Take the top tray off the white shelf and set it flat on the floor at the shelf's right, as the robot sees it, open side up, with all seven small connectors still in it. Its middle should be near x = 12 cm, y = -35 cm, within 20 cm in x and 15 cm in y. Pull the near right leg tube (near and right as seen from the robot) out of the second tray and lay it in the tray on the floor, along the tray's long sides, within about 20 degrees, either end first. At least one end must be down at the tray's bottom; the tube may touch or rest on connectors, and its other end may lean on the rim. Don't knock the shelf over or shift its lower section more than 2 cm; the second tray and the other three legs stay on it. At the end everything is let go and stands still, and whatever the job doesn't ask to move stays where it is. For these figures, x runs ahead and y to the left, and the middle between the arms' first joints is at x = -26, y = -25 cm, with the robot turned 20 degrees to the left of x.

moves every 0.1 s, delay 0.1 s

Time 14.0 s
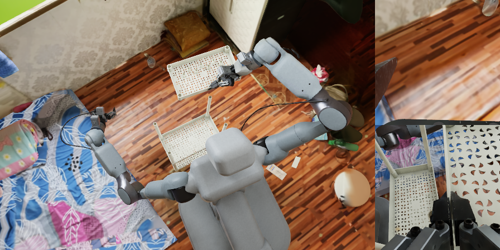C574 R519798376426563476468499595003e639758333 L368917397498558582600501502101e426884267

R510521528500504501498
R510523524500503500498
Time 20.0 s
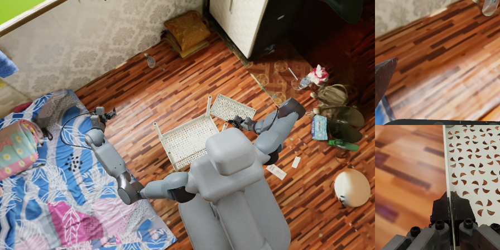C574 R563998400431563536545499589003e638862373 L368917397498558582600501502101e426884267

R500511500e504513488
R501509501e507512486
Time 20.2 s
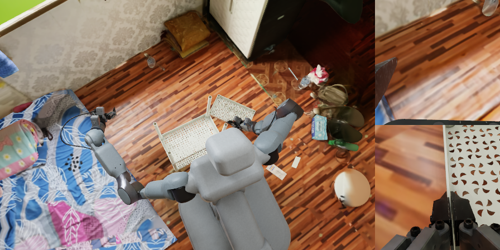C574 R563999400431563535545499590003e637865372 L368917397498558582600501502101e426884267

R502508501
R502508501
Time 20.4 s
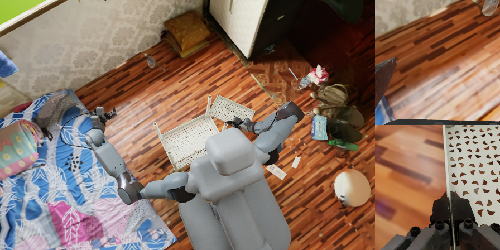C574 R563999400431563536545499589003e638867369 L368917397498558582600501502101e426884267

R499507499
R499507499e503510489
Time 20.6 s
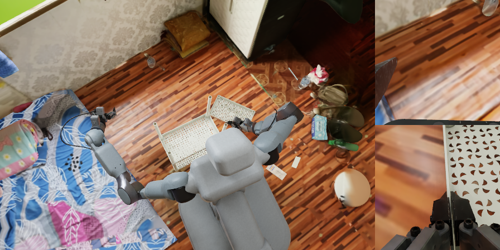C574 R563999400431563536545499589003e638869369 L368917397498558582600501502101e426884267

R500504500e506508488
R502502500
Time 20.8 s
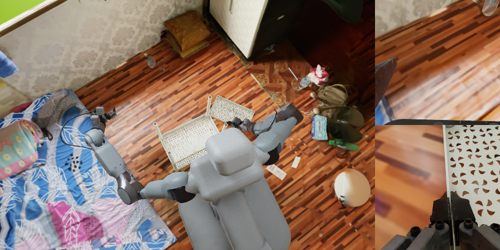C574 R562999400431563535545499590003e638870367 L368917397498558582600501502101e426884267

R502500501
hold
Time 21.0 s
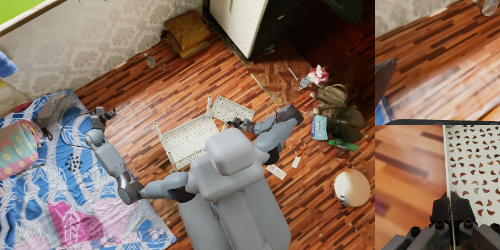C574 R563999400431563536545499589003e639871366 L368917397498558582600501502101e426884267

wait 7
R500500500500500500540
R500499500500500500540
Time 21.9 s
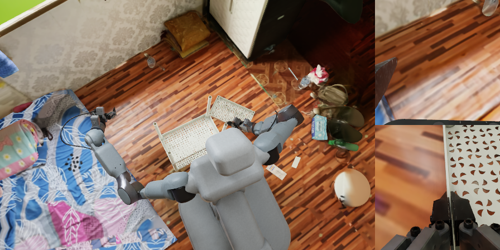C574 R563999400431563536545499589006e639871366 L368917397498558582600501502101e426884267

R500487500500500500532
R500476500500500500513e520483493
